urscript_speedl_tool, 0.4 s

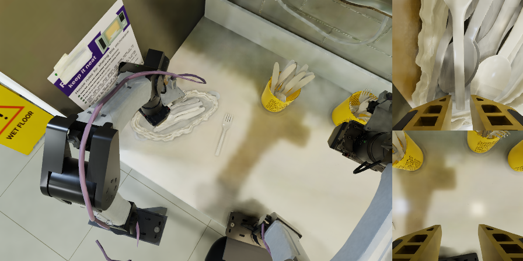R 341 532 126, 14 94 30, 89 1 -46, 38. L -114 725 256, -3 100 1, 67 2 -74, 18. Camera 760, 1 96 28, 100 -1 0

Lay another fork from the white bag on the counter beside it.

speedl(in_tool([0.000, 0.000, 0.000, 0.00, 0.00, 0.00]), a=5) # right
rq_move(149) # right
speedl(in_tool([0.001, -0.001, -0.001, 0.01, 0.01, 0.00]), a=5) # left
rq_move(224) # left
